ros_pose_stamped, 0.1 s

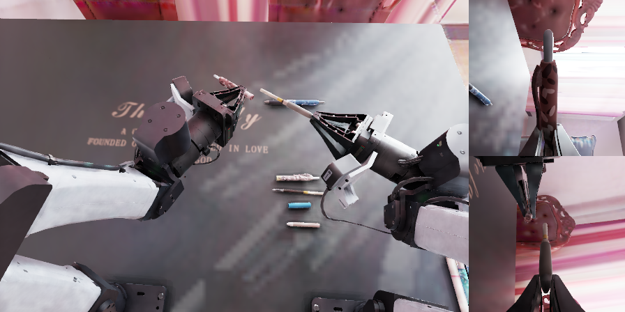R 304 -124 175, 54 84 -1, 13 -7 99, 9. L 372 15 151, 83 -55 -10, 8 -5 100, 9. Camera 59 -11 557, 41 6 -91, 7 -100 -3
right_pose: {position: {x: 0.3038, y: -0.1237, z: 0.1750}, orientation: {x: 0.250, y: 0.665, z: 0.689, w: 0.144}}
right_gripper: {position: 0.0092}
left_pose: {position: {x: 0.3721, y: 0.0150, z: 0.1514}, orientation: {x: 0.652, y: 0.351, z: 0.318, w: 0.592}}
left_gripper: {position: 0.0090}

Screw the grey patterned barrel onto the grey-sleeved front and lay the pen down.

right_pose: {position: {x: 0.3038, y: -0.1237, z: 0.1750}, orientation: {x: 0.249, y: 0.665, z: 0.689, w: 0.145}}
right_gripper: {position: 0.0000}
left_pose: {position: {x: 0.3743, y: 0.0125, z: 0.1750}, orientation: {x: 0.625, y: 0.341, z: 0.335, w: 0.617}}
left_gripper: {position: 0.0000}
